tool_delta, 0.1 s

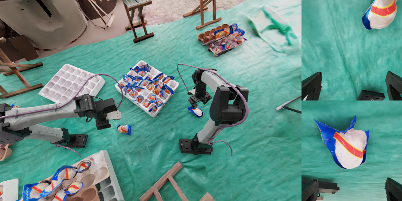R 306 700 253, 21 89 -40, 90 -1 43, 74. L -280 658 147, -6 100 -3, 25 -2 -97, 74. Camera 788, -2 92 38, 100 2 0

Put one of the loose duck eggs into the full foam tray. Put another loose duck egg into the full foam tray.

R492497503500494496499 L538529517504493522501
